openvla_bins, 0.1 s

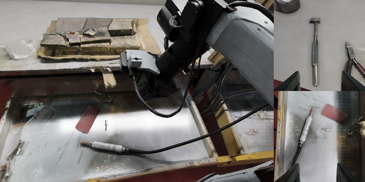R 8 0 397, -59 53 61, -18 -82 54, 44. L -571 -141 370, -41 -18 89, 89 -29 35, 49. Camera 622, 10 -58 -81

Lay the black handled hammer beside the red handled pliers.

128 128 128 128 128 128 116 128 128 128 128 128 128 130
